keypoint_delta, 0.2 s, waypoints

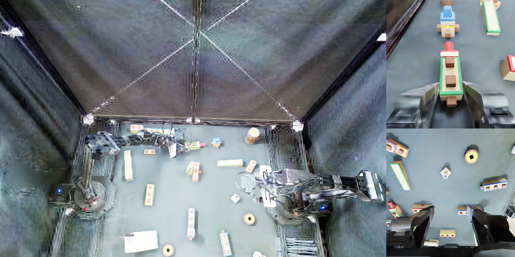R 267 984 213, -29 96 0, -3 -1 -100, 56. L -5 1228 502, 81 58 8, 9 0 -100, 31. Camera 1246, 2 90 44, 100 -2 0

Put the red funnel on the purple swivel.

R486513502491496499490498509 L500485500497499530503499469
